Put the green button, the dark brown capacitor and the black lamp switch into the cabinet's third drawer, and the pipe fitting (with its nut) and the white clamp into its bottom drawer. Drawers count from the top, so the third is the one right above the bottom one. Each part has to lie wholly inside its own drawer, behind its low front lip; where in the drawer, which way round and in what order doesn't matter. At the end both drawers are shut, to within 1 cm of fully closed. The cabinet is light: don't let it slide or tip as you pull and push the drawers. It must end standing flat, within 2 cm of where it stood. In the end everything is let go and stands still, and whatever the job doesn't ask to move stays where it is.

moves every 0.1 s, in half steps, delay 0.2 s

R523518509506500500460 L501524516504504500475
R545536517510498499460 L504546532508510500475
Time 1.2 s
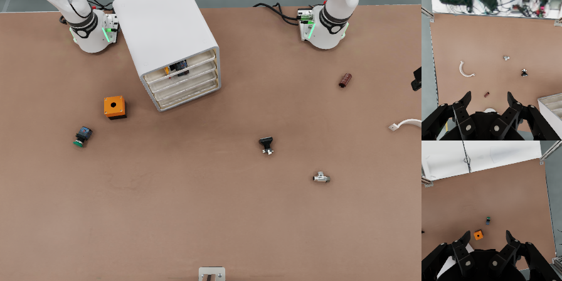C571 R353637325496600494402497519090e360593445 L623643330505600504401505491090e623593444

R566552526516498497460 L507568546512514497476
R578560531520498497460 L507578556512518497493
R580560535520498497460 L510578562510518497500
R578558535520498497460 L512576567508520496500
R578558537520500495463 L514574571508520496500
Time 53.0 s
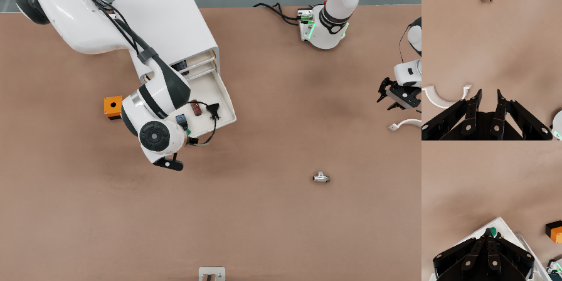C571 R470731331507594532403499524001e396634402 L656732364496600502429496571042e632592453

R521536485512514493500 L604528460498530492500
R520536493512508493500 L606528460498530492500
R520538499512506493500 L608528462498530492500
R520538503512504493500 L608530462498530492500
R520524503508502494500 L580524469500520492500
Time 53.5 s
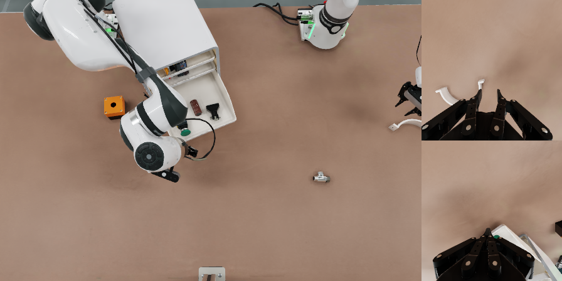C571 R471738327512592538406498534001e396644397 L673735360497600501444498583042e632594442

R520510503504502494500 L551520475500512492500
R520498505502502494500 L523516479500506494500
R519490509502500494500 L509510481500504494500
R512490525 L507508484498504496500
R502490542 L507508486
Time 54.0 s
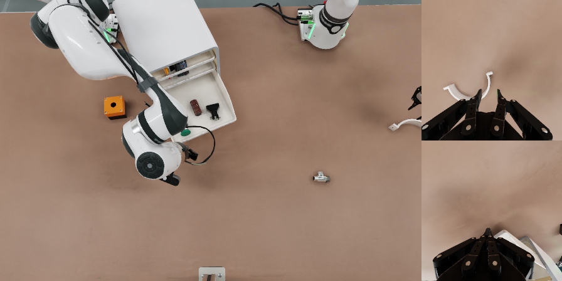C571 R471743327513590541406498535001e397650395 L684737357498600501452498588042e633597434

R495490558 L507508488
R486488571502500494500 L506508492
R479482581506496494500 L506506496
R471480588510494491500 L504502498
R467480592514494491500
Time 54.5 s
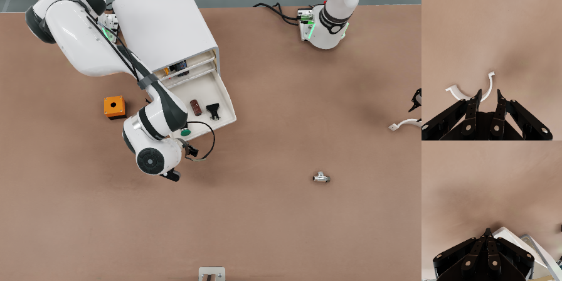C571 R471744332514590542407498535001e396645397 L685738355500600500453500588042e632597432

R467484594514494491500
R467486594514494491500
R467486594514494491500 L496498502
R467486594514494491500 L496498502
R467486594513494489500 L496498502
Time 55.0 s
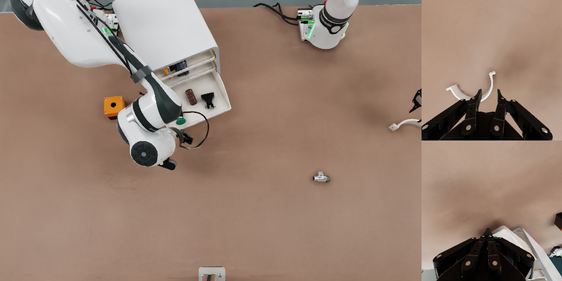C571 R466742345514585550405497531001e392635399 L685738355500600500453500588042e632598431

R468486596513494489500 L496498502
R466486596514494491500 L496498502
R466484596514494491500 L496498502
R466484596516494491500 L498498502
R467484592514494491500 L498498502
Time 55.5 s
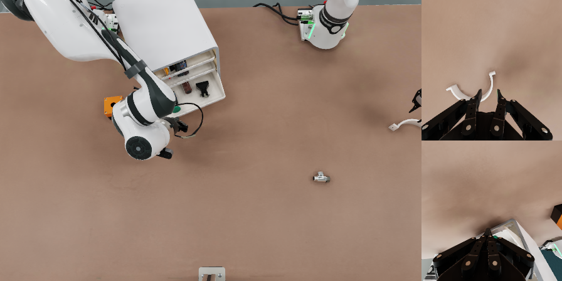C571 R461741357514580558404497527001e389629401 L685738355500600500453500589042e632598431

R469484586514496493500
R471486578512496493500
R478486561508498494500
R479488553508498494500
R481488549506500494500
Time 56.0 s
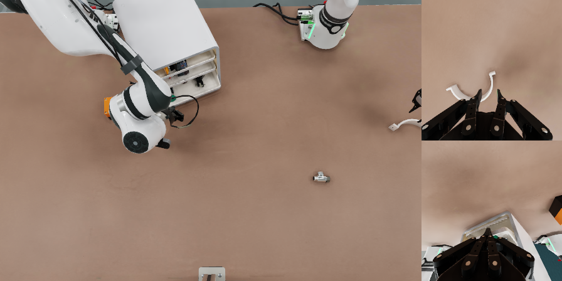C571 R457741368513575565403498523001e386624403 L685738355500600500453500588042e632598431

R483486547506500494500
R483486547506500496500
R483486545506500496500
R483486545506500496500 L498498502
R483486543506500494500
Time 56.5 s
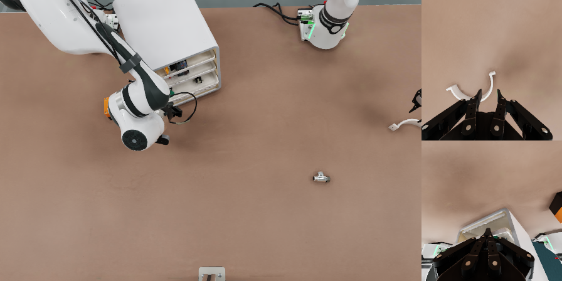C571 R455740372513573567402498521001e385623404 L685738355500600500453500588042e632598431

R486486539504500494500
R488486533504502494500
R490486529
R490486527
R490486527
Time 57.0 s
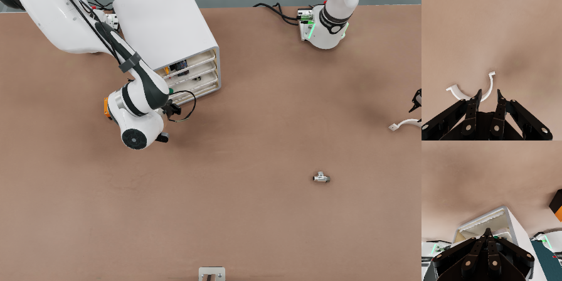C571 R454740375513571569402498520001e385622405 L685738355500600500453500588042e633598432

R490486527
R489490525
R489496521
R491504515
R494512506
